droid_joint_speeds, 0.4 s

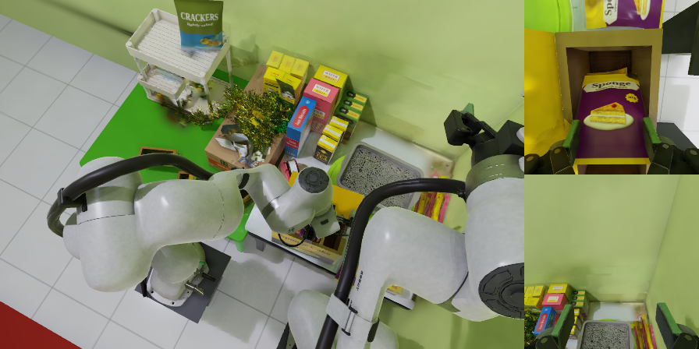R joints 0 -61 -4 -130 0 134 -2, 370 -290 741, 91 0 -42, 0 -100 0, 91. L joints -20 -15 -35 -153 -24 145 52, 251 -107 163, 1 -15 -99, -100 -8 0, 72. Camera -68 -78 1239, 35 17 -92, 43 -90 0

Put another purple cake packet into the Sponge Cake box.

[0.00, 0.00, 0.00, 0.00, 0.00, 0.00, 0.00, 0.00, -0.17, -0.12, 0.19, -0.20, -0.49, 0.20, 0.45, 0.21]
